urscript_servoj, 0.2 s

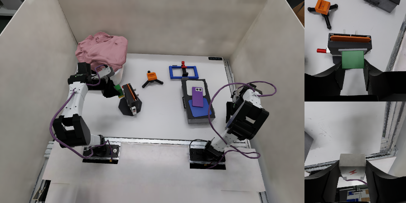R joints -32 95 65 -62 5 -20, 193 -458 80, -7 -6 -100, -21 -98 7, 50. L joints 9 78 67 -57 59 52, 286 221 222, 33 -82 -46, -86 -46 20, 38. Camera -200 26 988, 49 0 -87, 4 -100 2
servoj([-0.5648, 1.6568, 1.1372, -1.0820, 0.0834, -0.3483]) # right
rq_move(107) # right
servoj([0.1625, 1.3692, 1.1719, -0.9863, 1.0370, 0.8989]) # left
rq_move(142) # left

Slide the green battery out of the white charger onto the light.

servoj([-0.6013, 1.7507, 1.1714, -0.9863, 0.0086, -0.1340]) # right
rq_move(157) # right
rq_move(191) # left
